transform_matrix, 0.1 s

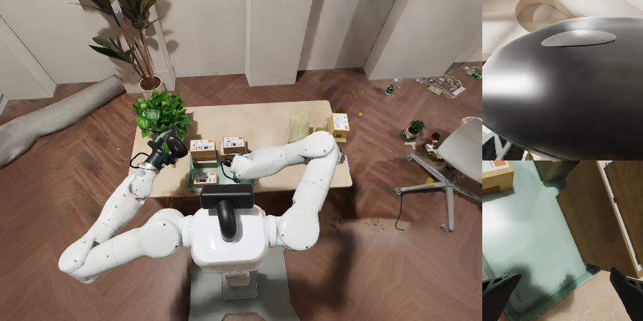R 398 -29 122, 44 8 -89, 85 -36 39, 81. L 441 260 339, 88 -47 6, -20 -49 -85, 50. Camera -199 -46 1256, 49 1 -87, 0 -100 -2
right matrix: 0.287 0.850 0.441 0.398 0.931 -0.356 0.081 -0.029 0.226 0.388 -0.894 0.122; gripper: 0.081
left matrix: -0.431 -0.201 0.880 0.441 -0.732 -0.493 -0.471 0.260 0.528 -0.847 0.065 0.339; gripper: 0.050

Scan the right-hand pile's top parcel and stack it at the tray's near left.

right matrix: 0.297 0.760 0.578 0.405 0.940 -0.338 -0.039 -0.084 0.166 0.555 -0.815 0.139; gripper: 0.082
left matrix: -0.431 -0.203 0.879 0.441 -0.731 -0.493 -0.472 0.260 0.529 -0.846 0.064 0.339; gripper: 0.005
